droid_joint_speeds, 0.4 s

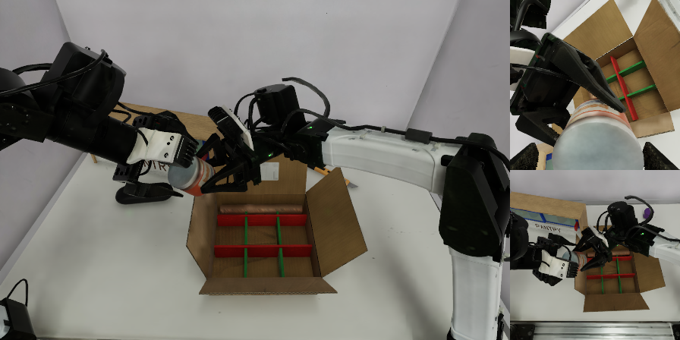R joints 48 113 97 -6 -73 -22, 203 77 312, -54 83 -11, -84 -55 0, 59. L joints -49 76 88 -55 16 61, 194 100 337, 26 -72 -65, -80 22 -56, 85. Camera -183 -18 678, 74 0 -67, 2 -100 2

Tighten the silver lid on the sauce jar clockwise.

[0.00, 0.00, 0.00, 0.00, 0.00, 0.00, 0.80, 0.05, -0.03, -0.10, 0.08, 0.09, -0.05, 0.09]
